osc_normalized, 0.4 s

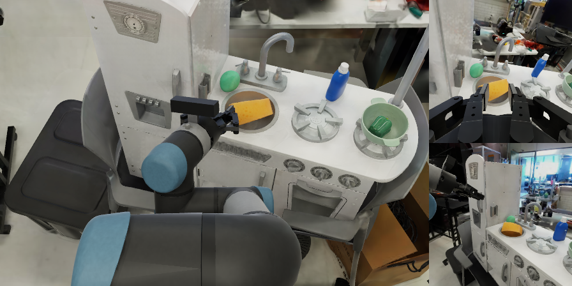R 653 83 310, 83 -32 -45, -26 -94 20, 28. Camera -8 61 1138, 57 3 -82, 6 -100 0

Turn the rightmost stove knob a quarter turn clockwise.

[0.091, -0.565, -0.453, -0.072, 0.063, 0.016, 0.34]
